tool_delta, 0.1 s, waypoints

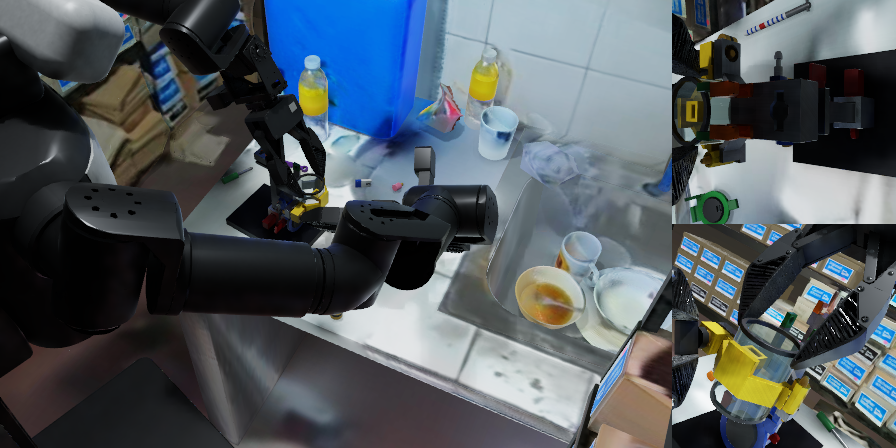R -43 937 820, -94 24 24, 32 85 41, 26. L -44 909 878, 42 86 -30, 59 0 81, 52. Camera 1068, 0 76 65, 100 0 0

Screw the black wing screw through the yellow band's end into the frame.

R499501499500500501513 L500500500500500499459
